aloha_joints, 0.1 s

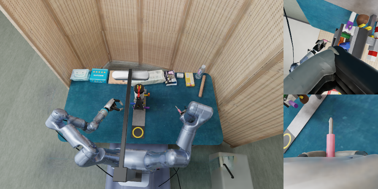R joints 91 -53 145 116 24 -32 -164, 371 -339 152, 23 63 -74, 59 -69 -41, 14, tips -9 104 113, -23 115 143, -29 85 92, -45 83 82, -60 78 70. L joints -50 -62 -11 -128 22 58 -9, 375 122 217, 6 -94 -34, 95 16 -28, 30, tips -2 93 115, 16 118 144, 19 65 66, 34 65 59, 50 71 53. Camera -83 -48 1322, 46 2 -89, 5 -100 0
[-0.878, -1.077, -0.200, -2.233, 0.393, 1.021, -0.152, 0.32, -0.002, 0.093, 0.115, 0.016, 0.118, 0.144, 0.019, 0.065, 0.066, 0.034, 0.065, 0.059, 0.050, 0.071, 0.053, 1.593, -0.920, 2.534, 2.020, 0.417, -0.567, -2.856, 0.15, -0.009, 0.104, 0.113, -0.023, 0.115, 0.143, -0.029, 0.085, 0.092, -0.045, 0.083, 0.082, -0.060, 0.078, 0.070]

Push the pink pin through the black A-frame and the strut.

[-0.899, -1.070, -0.220, -2.231, 0.341, 0.995, -0.176, 0.31, -0.002, 0.093, 0.115, 0.016, 0.118, 0.144, 0.019, 0.065, 0.066, 0.034, 0.065, 0.059, 0.050, 0.071, 0.053, 1.676, -0.916, 2.478, 1.979, 0.422, -0.459, -2.854, 0.00, -0.009, 0.104, 0.113, -0.023, 0.114, 0.143, -0.029, 0.085, 0.092, -0.045, 0.083, 0.082, -0.060, 0.078, 0.070]
